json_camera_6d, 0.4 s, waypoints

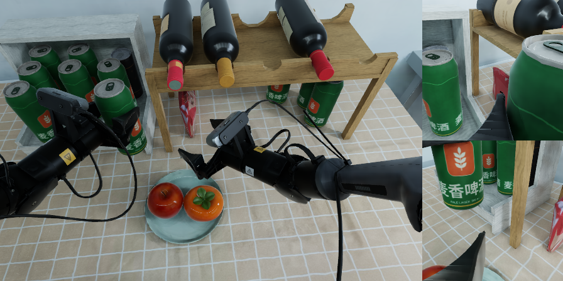R -22 -4 571, -74 -31 60, 63 -61 47, 98. L -178 -63 524, 45 -60 66, 89 31 -32, 65. Camera 595, -3 -62 -79
{"right": {"position": [-0.022, -0.004, 0.571], "rotation": [-0.221, -0.726, -0.651, 0.634, -0.615, 0.469], "gripper": 0.098}, "left": {"position": [-0.178, -0.063, 0.524], "rotation": [0.013, -0.737, -0.675, 0.893, 0.312, -0.323], "gripper": 0.065}}

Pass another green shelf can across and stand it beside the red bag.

{"right": {"position": [-0.053, 0.008, 0.543], "rotation": [-0.257, -0.697, -0.670, 0.493, -0.690, 0.529], "gripper": 0.099}, "left": {"position": [-0.116, -0.062, 0.474], "rotation": [-0.002, -0.663, -0.749, 0.767, 0.479, -0.426], "gripper": 0.050}}
